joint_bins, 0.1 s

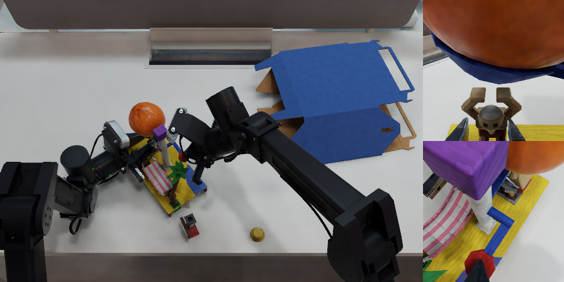R joints 34 129 113 -39 -24 -32, 437 72 116, 19 63 -75, 96 -29 0, 0. L joints 0 135 61 74 52 2, 509 169 66, 63 -78 -3, -78 -63 0, 32. Camera -3 10 867, 53 1 -85, 1 -100 -1

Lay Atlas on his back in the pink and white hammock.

128 128 128 128 128 128 1 128 128 127 128 128 128 80
